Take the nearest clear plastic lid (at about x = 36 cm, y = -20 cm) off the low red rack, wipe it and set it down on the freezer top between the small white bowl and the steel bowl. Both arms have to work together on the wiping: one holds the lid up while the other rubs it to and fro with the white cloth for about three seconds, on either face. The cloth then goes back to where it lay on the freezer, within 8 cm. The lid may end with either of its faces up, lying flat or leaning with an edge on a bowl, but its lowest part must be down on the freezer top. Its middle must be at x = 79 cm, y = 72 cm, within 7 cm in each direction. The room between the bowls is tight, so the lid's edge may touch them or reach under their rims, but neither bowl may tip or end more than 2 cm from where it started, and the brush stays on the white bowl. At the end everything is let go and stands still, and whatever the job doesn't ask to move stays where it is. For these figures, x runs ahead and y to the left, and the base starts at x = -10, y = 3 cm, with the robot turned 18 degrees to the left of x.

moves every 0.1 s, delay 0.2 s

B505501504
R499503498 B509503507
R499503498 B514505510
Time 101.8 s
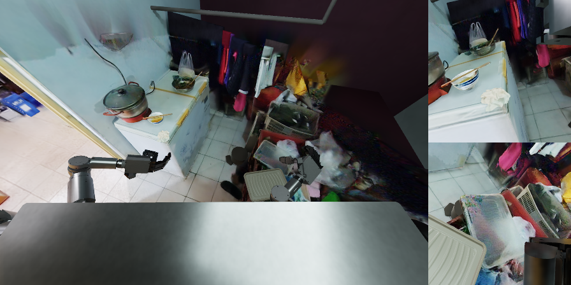C556 R614671334480570568402492480124e610633232 L413674340471548583595505530129e394629252 E500556

R499503498 B517506511
R499503498 B518507512
R499502499 B518507512
B518507512
B518507513
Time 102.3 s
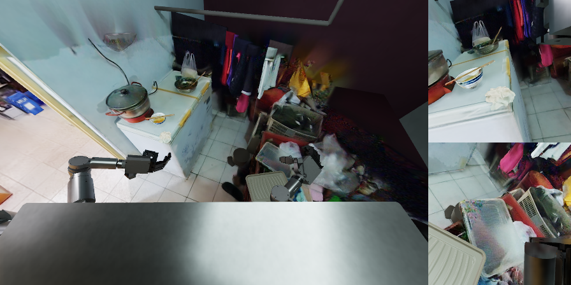C555 R608665342480570568402492480124e605627240 L407667348471548583595505530128e388623259 E500556

B518508513
B518508513
B518508513
B518507513
B518507512
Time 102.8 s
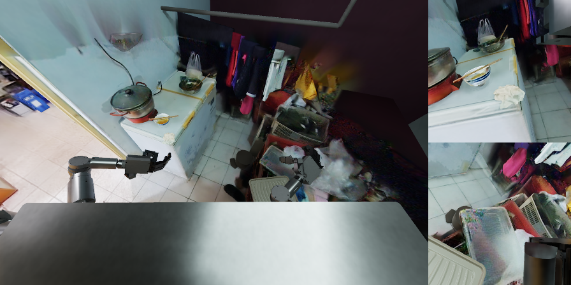C555 R609668343480570568402492480124e606630240 L408670347471548583595505530128e389626259 E500556

B518507512
B518507512
B518507513
B518507513
B518507513
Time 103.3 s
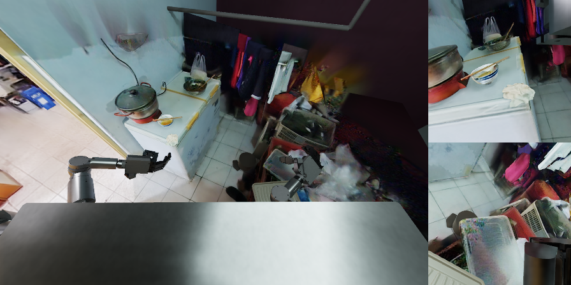C555 R609667339480570568402492480124e605629236 L408669345471548583595505530128e389625256 E500556

B518507513
B518507513
B518507513
B518507513
B518507512
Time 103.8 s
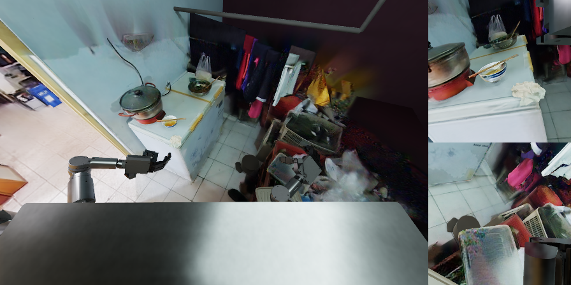C555 R608668342480570568402492480124e604630239 L406671348472548583595505530128e387626260 E500556

B518508512
B518508512
B518507513
B519507513
B519507513
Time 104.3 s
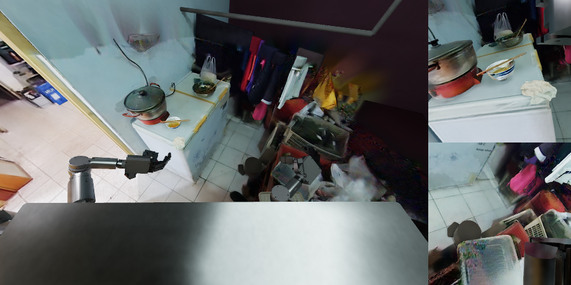C555 R610667341480570568402492480124e607629238 L409669345471548583595505531128e390625257 E500556

B519507513
B518507513
B518507513
B518507512
B518507512
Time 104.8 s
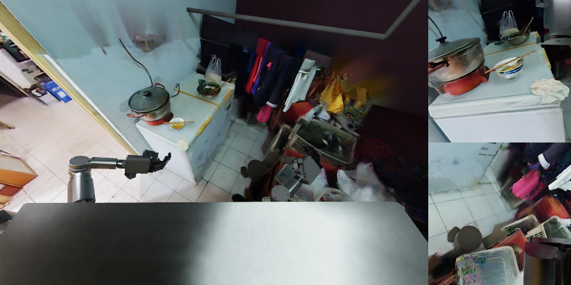C555 R608668340480570568402492480124e605630237 L407671345471548583595505531128e389626256 E500556

B518507512
B518507513
B518507513
B518507513
B518507513
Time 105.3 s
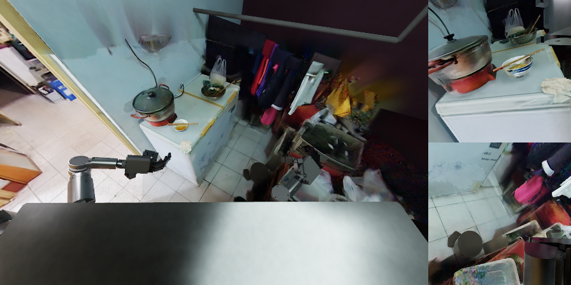C555 R609672345479570568403492479124e606634242 L407674348470548582595505531128e390630260 E500556

B518507513
B518507512
B518507513
B518507512
B518507513
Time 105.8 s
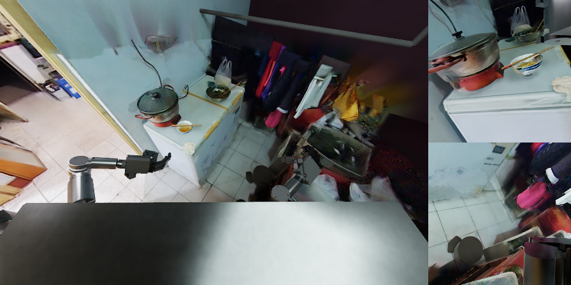C555 R609668341479570568403492478124e607630238 L407670343470548582595505532128e390626254 E500556

B519507513
B519507513
B514506509
B509504506
B505502503
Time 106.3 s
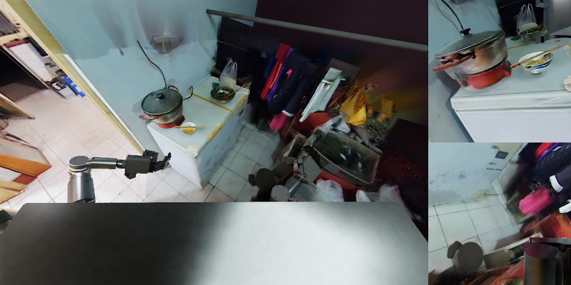C556 R608669339480570568403492479124e605631235 L406672343471548583595505531128e388627254 E500556

hold
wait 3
R499500500e500500500
R497500502500498500500e500500500
R493500506500496499500e500500500
R488501509499494499500e499500501
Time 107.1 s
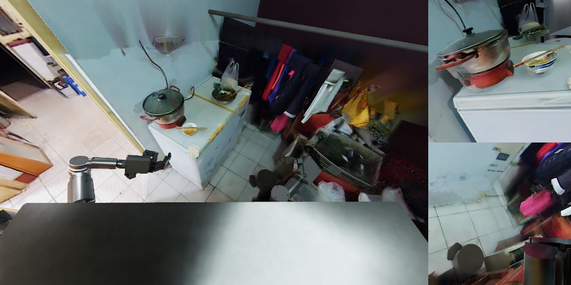C556 R609667342478570568403492477124e608628239 L408669344470548582595505532128e391624255 E500556

R484501511499492499500e499500501
R480501512499491499500e499500501
R477502513498489498500e498500501
R473502514498487497500e498500501
R469503514498486497500e498500502
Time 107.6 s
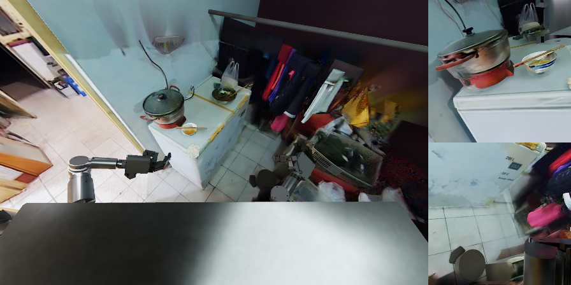C556 R601667347471572563407493464124e607628239 L408669344470548582595505532128e391624255 E500556

R465504514498485497500e498500503
R461505513497483496500e497500503
R459506511497482496500e498500502
R456508508496481495500e497500502
R455510505496481494500e497500502
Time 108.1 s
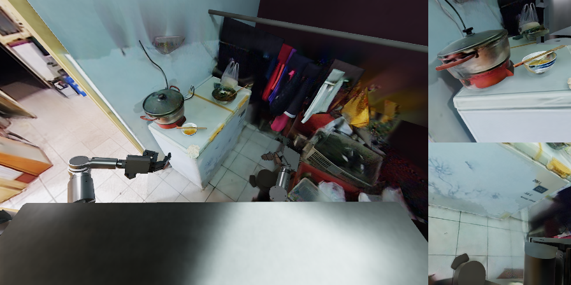C556 R582670354459577549421497439124e606628240 L408669344470548582595505532128e391624255 E500556

R453512501495479494500e497500503
R453514497494479493500e498500502
R453516492494479493500e497500503
R454519487494477492500e497500503
R457522483494477491500e497500503
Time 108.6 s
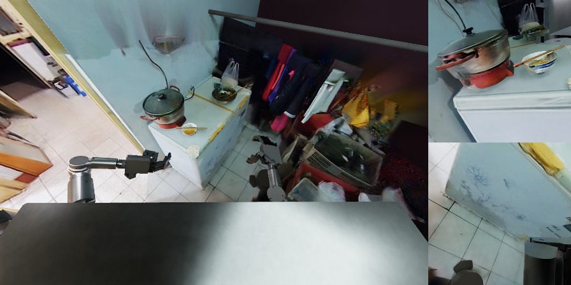C556 R557676354455586525449498414124e605628241 L408669344470548582595505532128e391624255 E500556

R459525478493477490500e496500503
R462527473492477490500e497500503
R467528469491477490500e497500503
R473530465491477489500e497500503
R479530462491477488500e497500503
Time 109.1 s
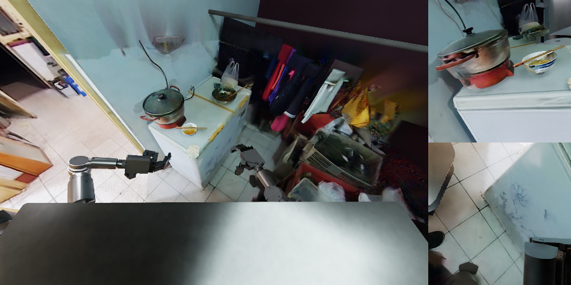C556 R535689342467594495489491401124e603628243 L408669344470548582595505532128e391624255 E500556

R485530459491478487500e497500502
R491530457491478488500e497500502
R497529455489479488500e499500504
R503527454488480487500e498500503
R513527456491478485500e497500503
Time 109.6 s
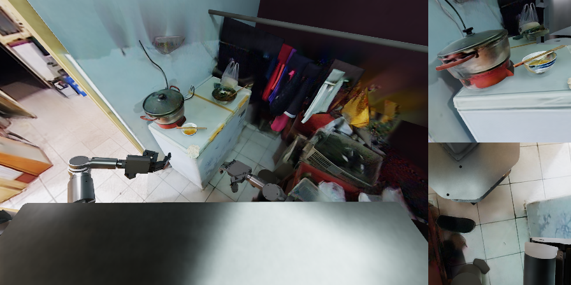C556 R527706320497595470526472408124e601628244 L408669344470548582595505532128e391624255 E500556

R517524455490480487500e497500503
R520520457489482487500e497500502
R525517458489482486500e497500503
R530514460489482486500e497500503
R533510464489484487500e497500503
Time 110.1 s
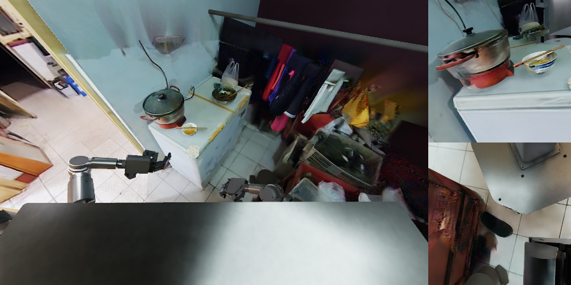C556 R536719296536584458546445430124e600628245 L408669344470548582595505532128e391624255 E500556

R535506466489485487500e497500503
R535503469490486487500e497500502
R535500472490487488500e497500502
R535497475490487488500e497500503
R535495478490488489500e498500503
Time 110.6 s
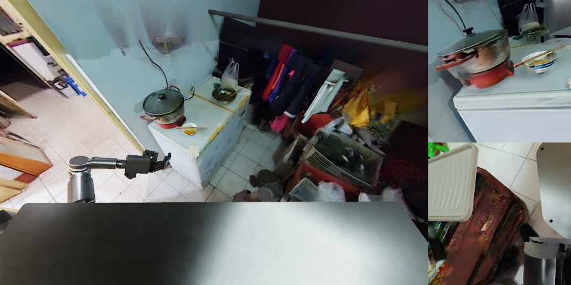C556 R554723277567562458546422457124e599628247 L408669344470548582595505532128e391624255 E500556

R533493481491490490500e498500502
R529492483492491490500e499500501
R527491486493492491500e499500501
R524491489494493492500e499500500
R520491491495494493500e499500501
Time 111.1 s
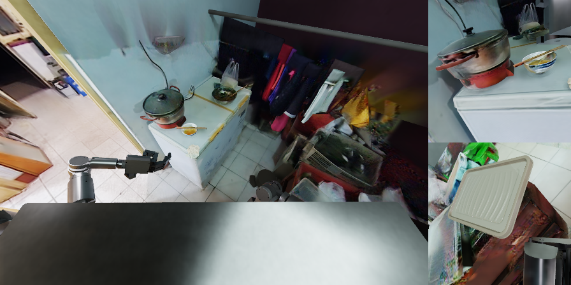C556 R572720267585540465535408480124e598628248 L408669344470548582595505532128e391624255 E500556

R517492493495495495500e499500501
R513494495496497496500e499500501
R508495497498498497500e499500500
R505497498e500500500
R502499499e500500500
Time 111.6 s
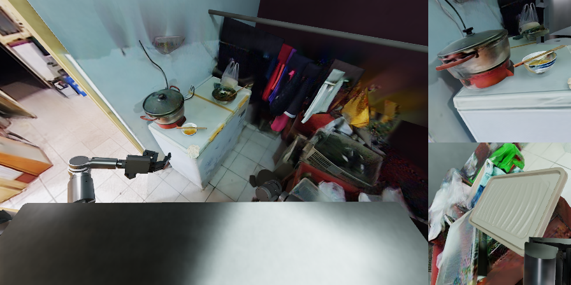C556 R582716263591528470526404490124e597628248 L408669344470548582595505532128e391625255 E500556

hold
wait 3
R500507500e499507502 L500507500e500507500
R500514500e499514502 L500514500e500514500
R500518500e499518502 L500518500e500518500
R500518500e499518502 L500518500e500518500
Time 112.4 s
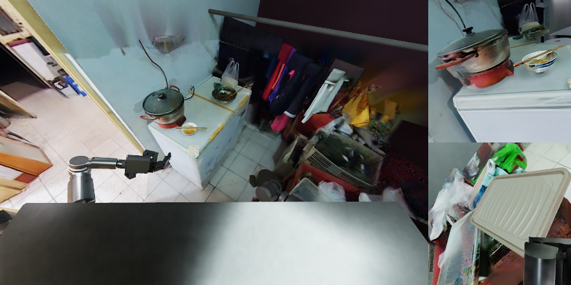C556 R582717263592527470525404491124e597629248 L408670344470548582595505532128e391625255 E500556

R499518500e499518502 L500518500e500518500
R499518500e499518502 L500518500e500519500
R500518500e499518501 L500518500e500519500
R500518500e499518501 L500518500e500519500
R500518500e499518502 L500518500e500518500
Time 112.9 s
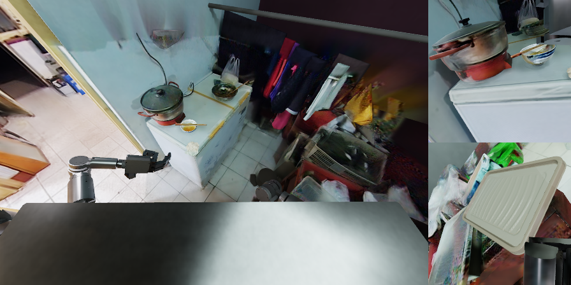C556 R580720262591527468525404490124e594632247 L407673347472548583595505530128e388629258 E500556

R500518500e499518502 L500518500e500518500
R500518500e499518502 L500517500e500519500
R500518500e499519501 L500517500e500519500
R500518500e499518501 L500518500e500519500
R500518500e499518502 L500518500e500518500
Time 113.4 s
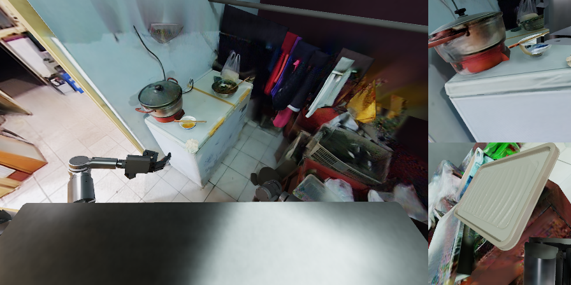C556 R578714259591527468525404490124e593626244 L406667345472548583596505529128e387623257 E500556

R500517500e499518502 L500518500e500518500
R500517500e499518502 L500518500e500519500
R500518500e499518502 L500518500e500519500
R500518500e499518502 L500518500e500519500
R500518501e499518502 L500518500e500519500
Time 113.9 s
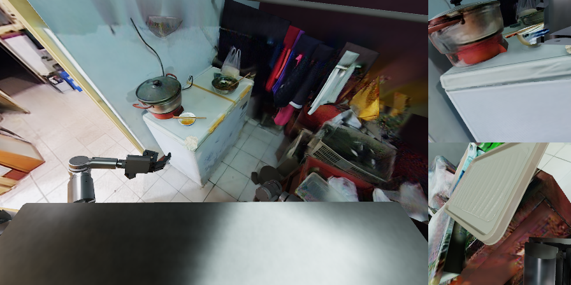C555 R584720263591527469525404491124e598632248 L410673347471548583595505530128e392629258 E500556

R500518501e499518502 L500518500e500519500
R500518500e499518502 L500518500e500519500
R500512500e499512502 L500512500e500513500
R500506500e499506502 L500506500e500507500
R500503500e499504501 L500503500e500504500
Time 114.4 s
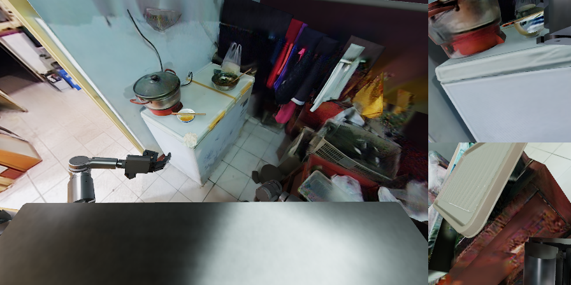C555 R581718261591527468525404490124e595629246 L409671347472548583595505529128e390626258 E500556

R499503500e500505501 L500503500e500505500
R499503500e500506501 L500503500e500506499
R500504500e499505501 L500503500e500505500
R500503500e499504501 L500502500e500504500
R500503500e500505501 L500503500e500505500
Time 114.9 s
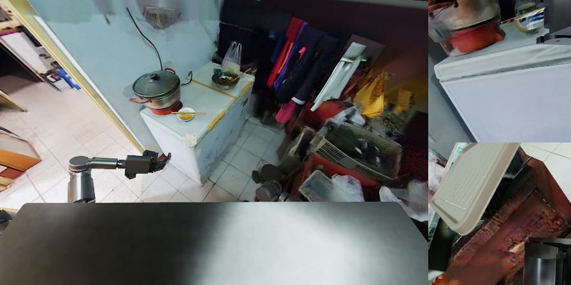C554 R581717262591527470525404491124e595628248 L407670345470548582595505531128e389625256 E500556

R500503501e500506500 L500503500e500506500
R500503500e499505501 L500504500e500505499
R500502500e499504501 L500503500e500505500
R500503500e500505501 L500503500e500506500
R500504500e499505502 L500504500e500505500
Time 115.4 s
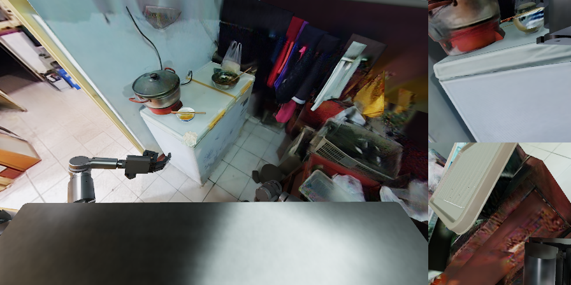C554 R581717262591527470525404491124e595628248 L407670345470548582595505531128e389625256 E500556

R500503500e499504501 L500503500e500504499
R500503500e499505501 L500502500e500505500
R500503501e500506500 L500503500e500506500
R500503500e500505501 L500504500e500505500
R500502500e500504501 L500503500e500505500
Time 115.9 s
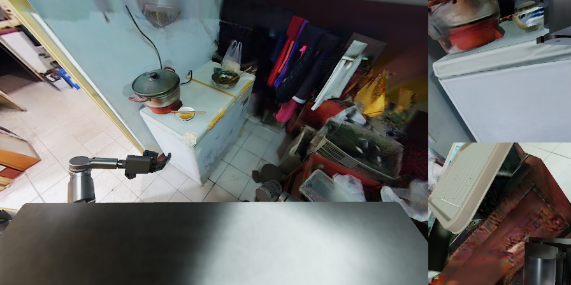C556 R581718260591527469525404491124e595629245 L408671344471548583595505530128e389626256 E500556

R500502500e500504501 Le500505500
Re499503502 Le500503499
Re499501502 Le500502499
Re499501502 Le500502500
Re499501501 Le500502500
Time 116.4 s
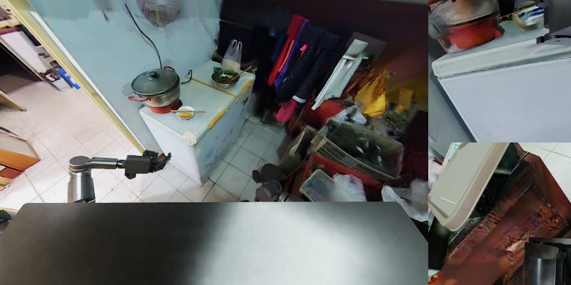C556 R581717260591527469525404490124e595629245 L408671344471548583595505530128e390626256 E500556

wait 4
R502500499499500498500 L503498499499499499500
R504500498498500496500 L507495498
R508499496498499494480 L513490497497498498500
R510498495497500492480 L517486496496496497500
R512498493497500491489 L520483495496496496500
R513497493497499490484 L521482494495496496500
R514498493497500491488 L522482495495496496500
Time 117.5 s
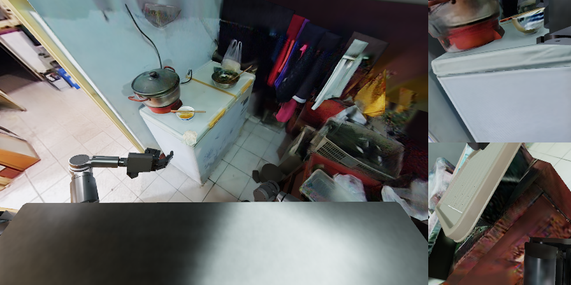C556 R585716258593516468515401495092e594629247 L413665343469554579594503535128e395627255 E500556

R514499494497500492486 L522482495495496496500
R517500493498500494493 L521482495496495496500
R520501493499500497495 L522482495496495496500
R520502493499499499490 L521483495495496496500
R520502493500500500494 L519484496496497496500e512500498
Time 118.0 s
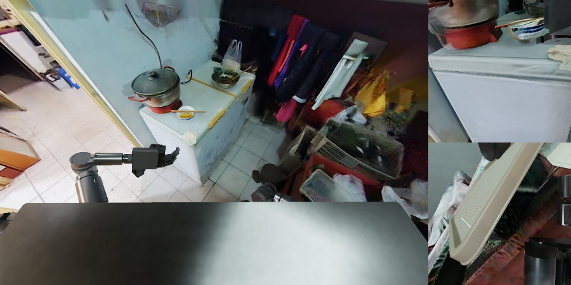C556 R592715254595501468501400499063e593628249 L425655340467563570590500543128e405627253 E500556

R515501495 L514488497497498497500e506500497
R510501496 L509492498498498499500
R504501498 L504497499
hold
hold
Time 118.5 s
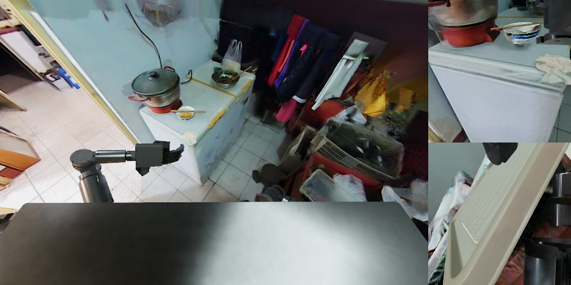C556 R601716252595500468500400499051e599629245 L432648338467569564588498547128e411627253 E500556

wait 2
L503500499500499499500
L506499499499499499500
R500501500500500500460 L511497497497498498500
R500501500500500500460 L516496496496496497500
R500500500500500500496 L521494495495496496500
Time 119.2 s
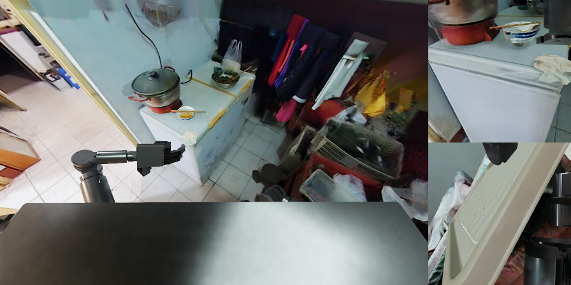C556 R601716252595500468500400499029e599629245 L434648338467571562587498549128e413626252 E500556

R500500500500500500488 L523493494494495495500
R500498500 L524493494495495495500
R500496500 L525493494495495495500
R500490500 L525493494494495495500
R500483500 L525493494494495495500
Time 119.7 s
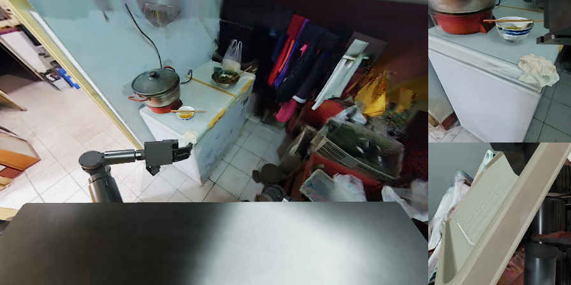C556 R600715252595501468501400499000e599629245 L446644335468579552582496557128e424624249 E500556

R501477506499496499500 L524493494494495496500
R500474513499492500500 L524493494494495496500
R501474523499487500500 L524493494495495495500
R502475531498482500500 L524493494494494495500
R501476537498478500500 L524494494494494495500
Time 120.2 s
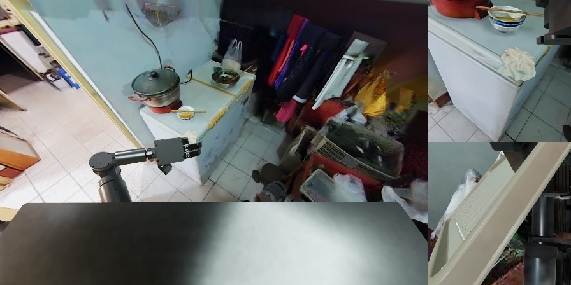C556 R600704255597500476501400501000e600629243 L459640332470587539576497565128e436619245 E500556

R501477541498476500500 L525493494494495495500
R501478541498476500500 L524493494494495496500e508495487
R501479540499476500500 L524493494494495496500e503498486
R501480538499475499500 L524494494495495496500
R500481536500475499500 L523494494495495495500
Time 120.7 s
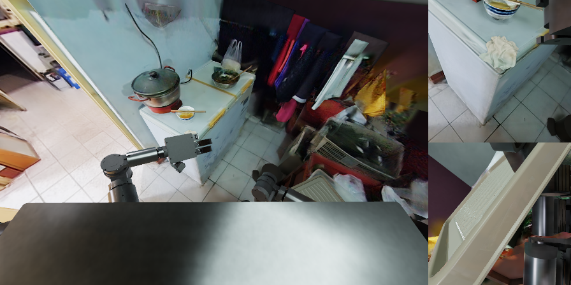C556 R601692276598501520500400505000e598628253 L472636328475593526568498573128e445614238 E500556

R500482535500476500500 L523494494494495495500e502498488
R501483535500476500500 L524493494494495496500e497501488
R501485530500479500500e505501499 L521494495495495497500
R501487526500482499500e503502495 L518496495496496497500
R501490518501488499500 L512497497497497497500e492506496
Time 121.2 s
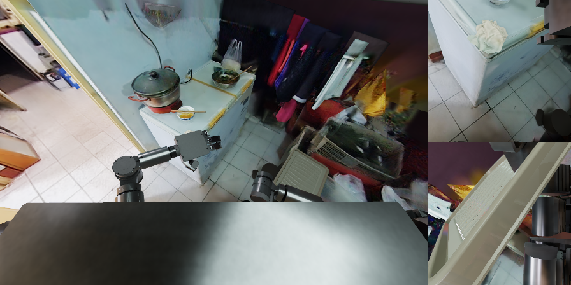C556 R601682296578501562497400505000e601627259 L485632325481597514561501579128e447612232 E500556

R500494511501492500500 L508498498498498498500e485512499
R501497505500496500500 L503499500
Re497502495
Re496502494
hold
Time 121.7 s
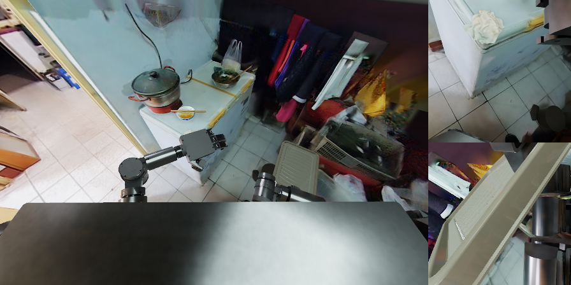C556 R601678303566500575496400504000e603627258 L490631324484598509558502582128e446612230 E500556

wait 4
B505501503
B510502506
B515502508
B518503510
B519503511
